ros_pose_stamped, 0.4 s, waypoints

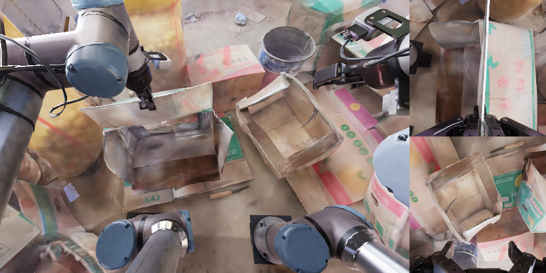R 374 -305 616, 48 2 -88, 0 100 2, 88. L 395 187 495, 0 0 -100, 98 21 0, 5. Camera 75 0 941, 43 2 -90, 2 -100 -2
right_pose: {position: {x: 0.3738, y: -0.3053, z: 0.6158}, orientation: {x: 0.005, y: 0.969, z: 0.011, w: 0.247}}
right_gripper: {position: 0.0876}
left_pose: {position: {x: 0.3946, y: 0.1866, z: 0.4951}, orientation: {x: 0.630, y: 0.777, z: 0.001, w: 0.001}}
left_gripper: {position: 0.0053}

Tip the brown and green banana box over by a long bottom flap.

left_pose: {position: {x: 0.3694, y: 0.2836, z: 0.4945}, orientation: {x: 0.630, y: 0.776, z: 0.000, w: 0.001}}
left_gripper: {position: 0.0001}
